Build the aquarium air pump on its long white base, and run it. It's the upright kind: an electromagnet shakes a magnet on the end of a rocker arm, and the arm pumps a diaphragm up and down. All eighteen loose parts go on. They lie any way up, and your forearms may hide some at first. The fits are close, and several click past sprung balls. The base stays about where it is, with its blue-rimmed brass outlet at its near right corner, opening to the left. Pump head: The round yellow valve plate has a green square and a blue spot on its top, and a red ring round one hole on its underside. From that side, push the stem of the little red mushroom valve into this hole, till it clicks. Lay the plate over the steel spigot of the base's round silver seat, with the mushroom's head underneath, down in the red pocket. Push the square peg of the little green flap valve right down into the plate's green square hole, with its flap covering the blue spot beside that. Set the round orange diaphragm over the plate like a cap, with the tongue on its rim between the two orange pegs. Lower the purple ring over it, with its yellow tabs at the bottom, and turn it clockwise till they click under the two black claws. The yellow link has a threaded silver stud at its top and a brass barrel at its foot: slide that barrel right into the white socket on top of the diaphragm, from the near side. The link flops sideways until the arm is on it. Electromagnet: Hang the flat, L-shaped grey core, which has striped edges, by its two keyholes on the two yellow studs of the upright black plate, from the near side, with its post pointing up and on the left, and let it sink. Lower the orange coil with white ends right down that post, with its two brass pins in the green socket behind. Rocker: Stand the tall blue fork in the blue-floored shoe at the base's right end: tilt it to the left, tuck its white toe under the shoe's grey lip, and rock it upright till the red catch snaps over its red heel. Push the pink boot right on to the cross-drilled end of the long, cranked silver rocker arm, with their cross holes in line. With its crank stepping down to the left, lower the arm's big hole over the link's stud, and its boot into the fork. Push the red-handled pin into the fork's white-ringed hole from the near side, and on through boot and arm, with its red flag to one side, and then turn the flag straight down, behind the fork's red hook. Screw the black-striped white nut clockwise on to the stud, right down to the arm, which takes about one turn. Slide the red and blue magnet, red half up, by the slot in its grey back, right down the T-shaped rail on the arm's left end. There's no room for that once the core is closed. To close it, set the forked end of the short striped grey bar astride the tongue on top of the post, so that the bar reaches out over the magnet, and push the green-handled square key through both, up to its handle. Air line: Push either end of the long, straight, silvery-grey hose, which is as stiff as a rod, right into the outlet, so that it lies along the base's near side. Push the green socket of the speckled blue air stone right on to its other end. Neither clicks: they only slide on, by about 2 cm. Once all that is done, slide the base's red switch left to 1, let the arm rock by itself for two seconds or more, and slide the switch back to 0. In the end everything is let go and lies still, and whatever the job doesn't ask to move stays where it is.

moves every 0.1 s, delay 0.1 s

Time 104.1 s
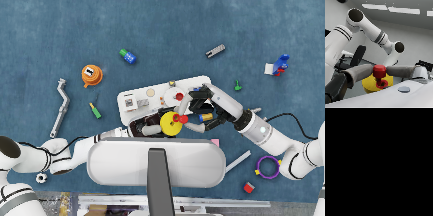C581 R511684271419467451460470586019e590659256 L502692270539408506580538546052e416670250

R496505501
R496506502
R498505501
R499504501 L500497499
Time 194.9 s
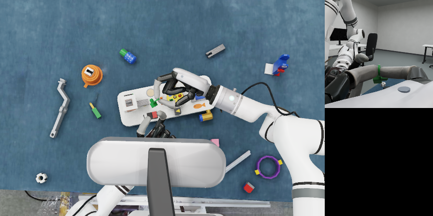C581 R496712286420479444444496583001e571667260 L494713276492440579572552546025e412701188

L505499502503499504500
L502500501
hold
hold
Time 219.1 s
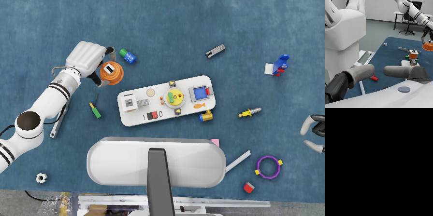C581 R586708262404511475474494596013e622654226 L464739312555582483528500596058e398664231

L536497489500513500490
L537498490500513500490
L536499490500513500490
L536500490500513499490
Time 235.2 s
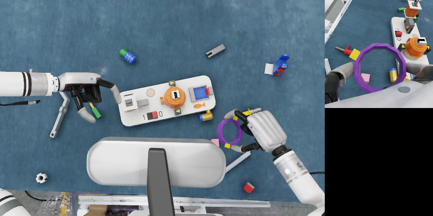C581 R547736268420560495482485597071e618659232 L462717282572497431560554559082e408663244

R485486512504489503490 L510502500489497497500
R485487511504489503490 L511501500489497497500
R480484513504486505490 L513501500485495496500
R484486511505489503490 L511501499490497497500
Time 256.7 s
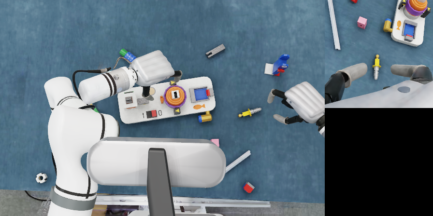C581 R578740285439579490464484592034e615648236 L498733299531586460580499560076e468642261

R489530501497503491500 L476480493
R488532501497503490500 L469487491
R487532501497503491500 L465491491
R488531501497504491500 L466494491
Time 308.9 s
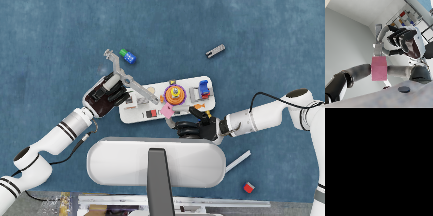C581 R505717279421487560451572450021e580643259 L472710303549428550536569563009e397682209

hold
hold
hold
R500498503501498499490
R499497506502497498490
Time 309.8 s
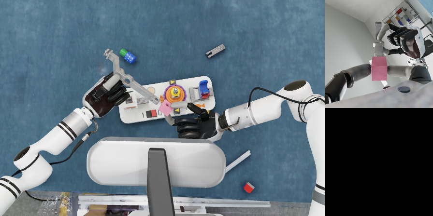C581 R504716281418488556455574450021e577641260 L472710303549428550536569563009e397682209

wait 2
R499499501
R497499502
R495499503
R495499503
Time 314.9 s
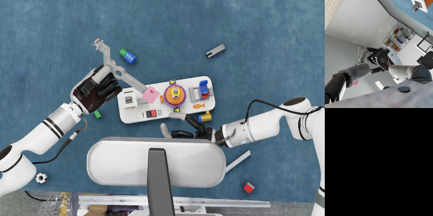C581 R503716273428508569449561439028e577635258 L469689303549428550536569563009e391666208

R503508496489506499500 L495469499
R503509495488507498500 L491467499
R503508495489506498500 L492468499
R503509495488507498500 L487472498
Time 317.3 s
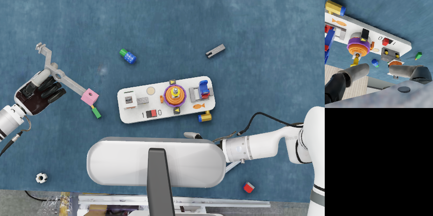C581 R512737263473582550418507444028e576641260 L432701303549428550536569563009e391666210

R503510495487507498500 L499517500
R505512494485509498500 L501503500
R505513495484510498500
R505514494483510497500
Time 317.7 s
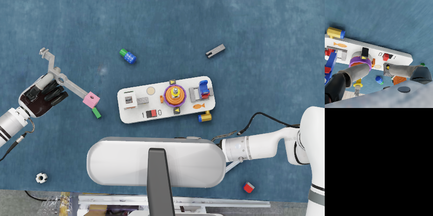C581 R514741260480592535412499453028e575643260 L431707303549429550536569563009e393673211

R505513495484509497500
R505513494484509497500
R505513495484509497500
R505514495484510497500
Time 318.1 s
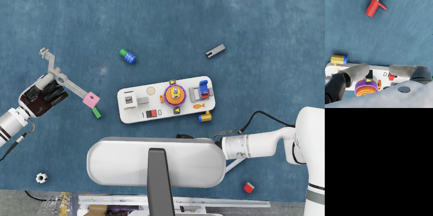C581 R516747258487598513406492467028e574646261 L431707303549429550536569563009e393673211

R505514495485510498500
R505514494484509498500
R505514494484509497500
R504514495484509497500
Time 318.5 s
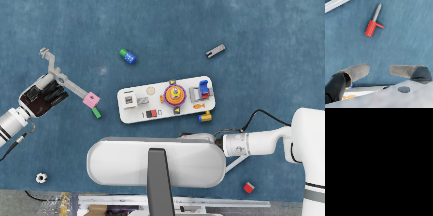C581 R519752255491599491402489483028e574650261 L431707303549428550536569563009e393673211

R505514494484509497500
R505514495484509497500
R503508497491506499500
R502507498493505499500
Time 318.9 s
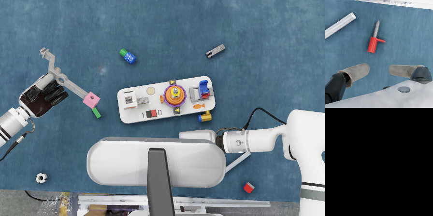C581 R521757253492595470400491498029e573655261 L431707303549428550536569563009e393673211

R502508496490506498500
R503509497490505498500
R502506498495503499500
R501505498496502500500
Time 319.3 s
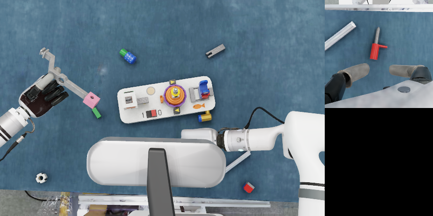C581 R522760251491591459400493506029e573658261 L431707303549428550536569563009e393673211

R501506497493504499500
R502507497492504499500
R502507497492504499500
R501505498495503499500
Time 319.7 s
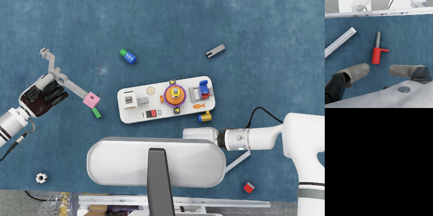C581 R523762250490586450401495512029e574660261 L431707303549428550536569563009e393673211

R500503499
hold
hold
hold
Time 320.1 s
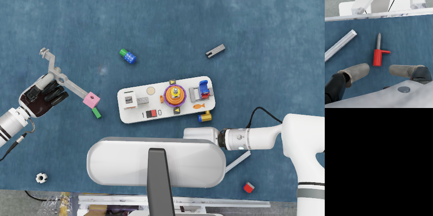C581 R523763250489585448401496514029e574662261 L431707303549428550536569563009e393673211

hold
R501503499497502500500
R502505497494504499500
R503506497493504498500
R502506497492504499500
R502505498495503499500
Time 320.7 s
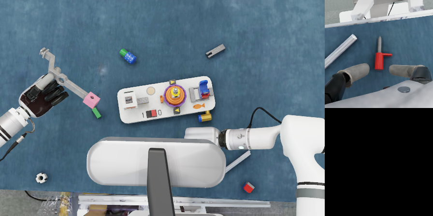C581 R524764249487580441402499520029e574664260 L431707303549428550536569563009e393673211

R501503498
hold
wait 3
R499509497
R498517494
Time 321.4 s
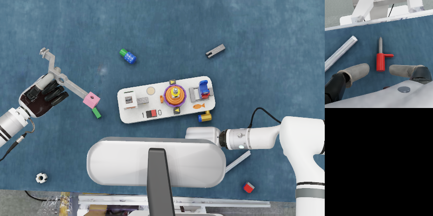C581 R524766248487578439402500522029e574667260 L431707303549428550536569563009e393673211

R497519493
R497512496
R498509498
R499509498
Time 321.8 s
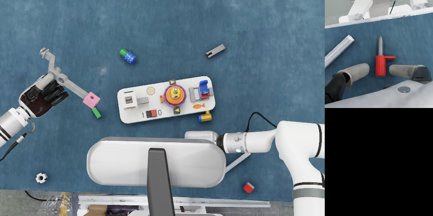C581 R523772246487578439402500521029e574672258 L431707303549428550536569563009e393673211

R499508497
R499507498
R499506499
R499506499
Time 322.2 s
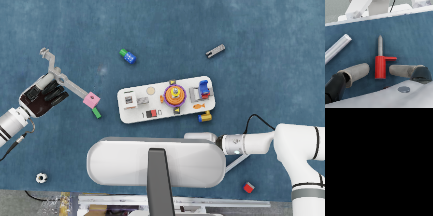C581 R523775245487578439402500521029e574674257 L431707303549428550536569563009e393673211

R500507498
R500506499
R500503499
hold
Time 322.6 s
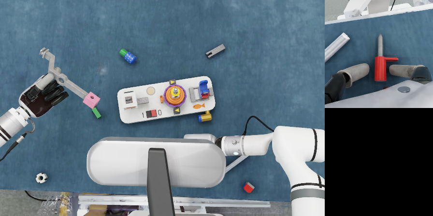C581 R523777244487578439402500521029e574677257 L431707303549428550536569563009e393673211

hold
hold
R500500501500500500468
R500500500500500500468
R500500500500500500490
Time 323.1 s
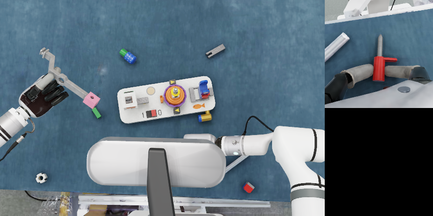C581 R523777244487578439402500521015e574676257 L431707303549428550536569563009e393673211

R500500500500500500490
R500500500500500500490
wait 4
R501488500 L511502509496499496495
R501475501 L523504518491499492495
R500472503 L527505518491499492495
R510473507500503502490 L526506516491498494495
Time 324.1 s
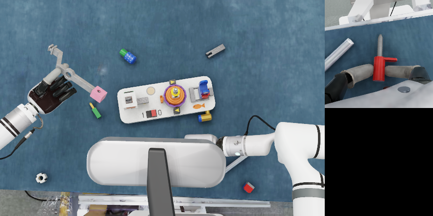C581 R523772244487578439402501521015e574671258 L437708307543429556540570558009e393673213

R521474508500506502490 L526508516489498493495
R526477509501507502490 L526506515490499494495
R526478509501507502490 L525507513490498495495
R529478510501507502490 L525507511489498495495
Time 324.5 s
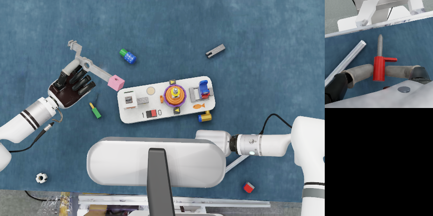C581 R532761247480578441404497530015e581663259 L449710314534435568546574548009e394672218

R530478511501507502490 L527507510489498495495
R519486507501504502490 L515505507493499498495
R518486506501505502490 L516506505493499498495
R524482508501506502490 L520509506490498497495
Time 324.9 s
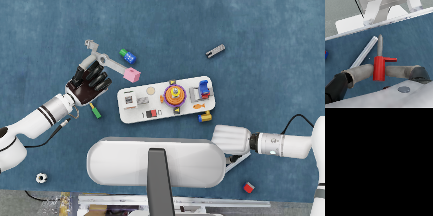C581 R541756249474578443407495536015e588659257 L457712316530441575549577540009e395670221

R531479510501508502490 L529509505488498496495
R519486507501504501490 L516506503493499499495
R519487507501504501490 L515507502493499500495
R524482509501506502490 L519510503490497499495
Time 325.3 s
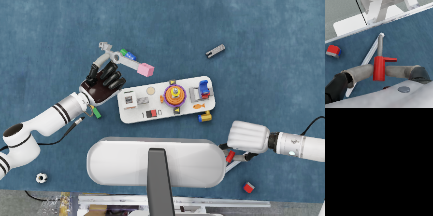C581 R550749252468578446410493544015e595656254 L466714318526450583552580532009e396669225

R532479511501508502490 L528509501488498498495
R519486507501504502490 L516507500492499499495
R519487506502504501490 L515508499493499501495
R524482507501506502490 L518512499490497501495
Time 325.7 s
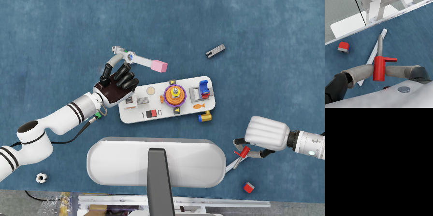C581 R559743255461577450415490551015e601653250 L474718319523462590552583521009e398667231

R532479510501507502490 L527511497488498500495
R519487507501504501490 L516507498493499501495
R519487507502504501490 L515508496493498502495
R524482508501506502490 L517513495490496503495
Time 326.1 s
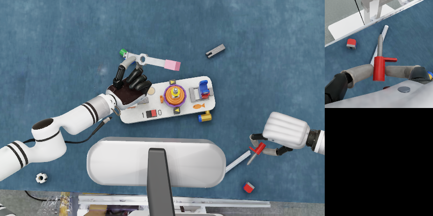C581 R568737257456577454419488557015e605651247 L482721317521473594551585513009e401665235

R532479511502507502490 L526511492489497503495
R520486507502504501490 L515506496493499502495
R519486507502504501490 L512507495494498503495e510494514
R524482508501506502490 L513512493492496506495
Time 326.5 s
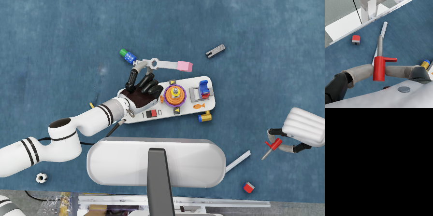C581 R577731259450576458424485563015e610650243 L489724315517486597549587504009e405664241

R531479511502507501490 L521512489491497507495
R519486507502504501490 L513507493494498504495
R507494504 L513509491494497507495
L514514487492494510495
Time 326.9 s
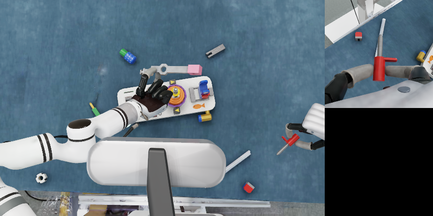C581 R586725262446576463429483568015e613649239 L495729311513498599542591496009e411663247

L515508488494497507495
L510506490496496509495
L505508491496493511495
L510507488497496510495
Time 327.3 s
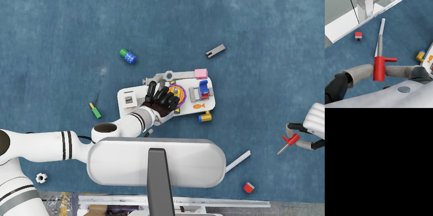C581 R586725262446576463429483568015e614649238 L500733306504509600529595490009e423664255

L505505491499495510495
Re503496496 L503503493501495510495
Re504496496 L503502494501496510495
L501501496501496508495
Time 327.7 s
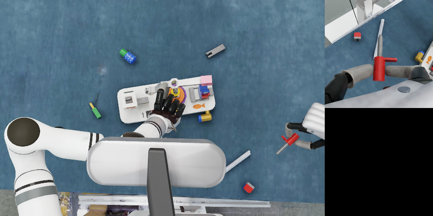C581 R586725262446575463429482568015e614649238 L502735302498510600518598491009e434665260

L499500496502496509495
L499500495504495510495
L499500495504495511495
L499500497503497508495
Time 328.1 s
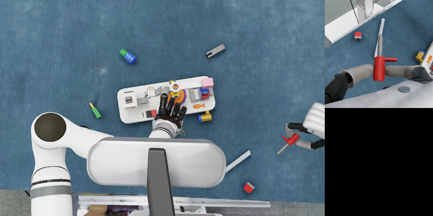C581 R586725262446576463429482568015e614649238 L503735299491506599507600495009e445665262

L498499501502498503495
L497499502
L496499503
L496500502
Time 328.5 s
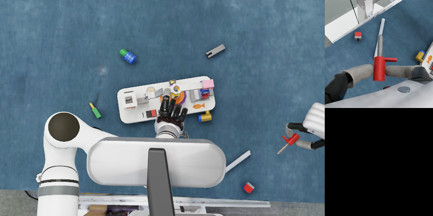C581 R586725262446576463429483568015e614649237 L503735298489504599503600496009e450666262

L497500502
L498499502
hold
hold
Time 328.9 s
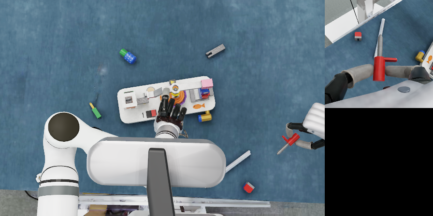C581 R586725262446576463429483568015e614649237 L503735299488503599503600497009e450666262

hold
L500502501
L500504501499500501495
L501506499
L502506498
L503507499
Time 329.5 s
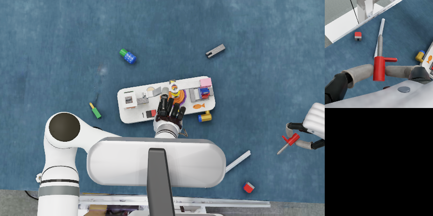C581 R586725262446576463429483568015e614649237 L502737299488504599502600496009e451667262

L502507500
L502507499
L502507499
L503506499
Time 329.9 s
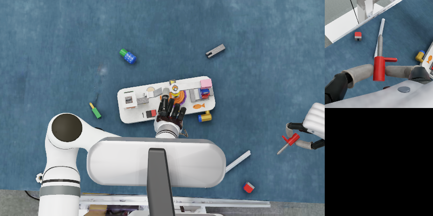C581 R586725262446576463429483568015e614649237 L503739299488504599502600496009e451668262

L503505499
L503505499
L501508498
L500510497
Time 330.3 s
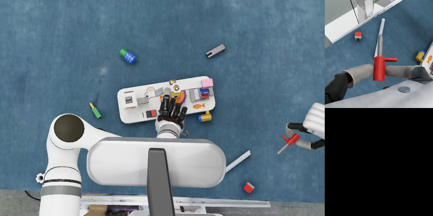C581 R586725262446576463429483568015e614649237 L504740300489502599502600498009e452669262

L498512496
L497514495
L497516495
L495515494497499501495
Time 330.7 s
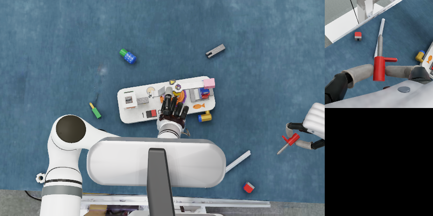C581 R586725262446576463429483568015e614649237 L505741301490501599504600499009e452671261

L493516493497499502495
L492519491496499502495
L492520490495498502495
L490520489495498502495
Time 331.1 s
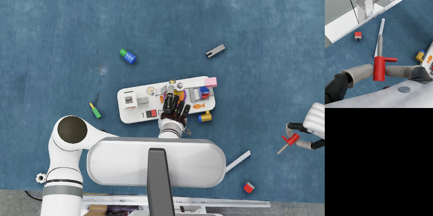C581 R586725262446576463429483568015e614649237 L507742302490499600505600501009e452672261

L489520488495498503495
L488520488495498503495
L489516491495498503495
L500500500500500500495
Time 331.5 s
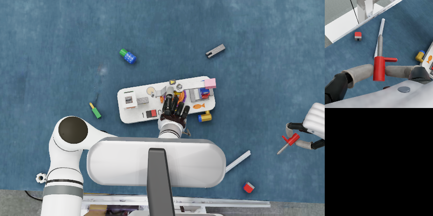C581 R586725262446576463429483568015e614649237 L506743301490500599504600500009e452672261

L500500500
L499502499
hold
L499502499
